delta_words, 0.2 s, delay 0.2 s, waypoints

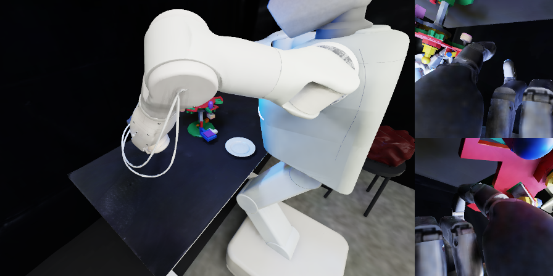R -83 456 977, -18 95 -25, 80 -1 -60, 0, tips -39 -91 193, -39 -95 193, -26 -75 100, -5 -78 93, 13 -85 83. L -216 440 652, 9 77 64, -87 -25 42, 22, tips -42 80 195, -42 109 195, -25 77 99, -4 79 94, 15 84 84. Camera 622, 0 62 79, 100 0 0

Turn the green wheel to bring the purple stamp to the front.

R left 7 down 1 near 4 tipaway 0t499501501i500500500m500500500l500500500 L right 0 tipaway 0 open 2t500501500i500499500l500500500
